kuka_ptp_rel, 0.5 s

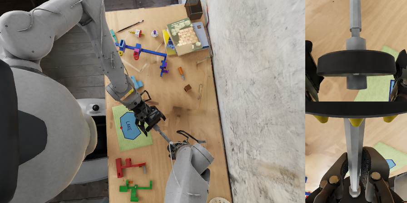R joints 22 -77 -51 -82 139 46 -7, 404 -82 102, -11 14 -98, -79 -62 0, 16. L joints 44 -40 2 -114 44 20 -5, 328 15 100, 53 -69 -50, -80 -60 -2, 98. Camera 310 -26 949, 2 19 -98, 99 -10 0

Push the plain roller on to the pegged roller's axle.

R: PTP_REL {A1 -0.01, A2 -0.05, A3 0.01, A4 0.02, A5 0.05, A6 -0.02, A7 0.01}
R: GRIP(0.0)
L: PTP_REL {A1 -0.78, A2 -2.72, A3 -0.53, A4 1.81, A5 -0.53, A6 0.11, A7 -1.25}
L: GRIP(56.4)
